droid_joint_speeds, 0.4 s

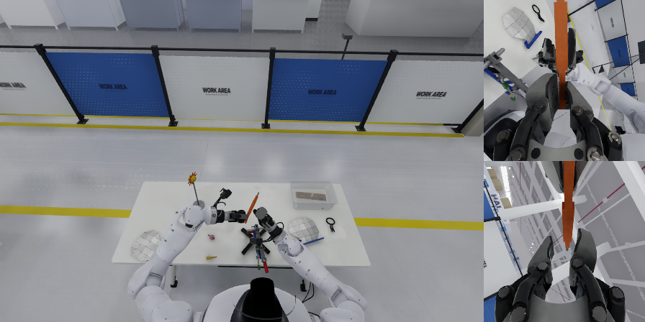R joints -51 -59 38 -90 -135 38 -14, 482 -15 394, 47 68 56, -40 -40 82, 31. L joints 39 -50 -61 -105 -20 17 -60, 444 38 406, 23 -91 -34, -41 -41 82, 8. Camera -101 44 1323, 70 2 -71, 3 -100 0

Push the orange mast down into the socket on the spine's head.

[0.10, -0.09, 0.00, 0.02, -0.03, -0.12, 0.06, 0.74, 0.00, 0.00, 0.00, 0.00, 0.00, 0.00, 0.00, 1.00]
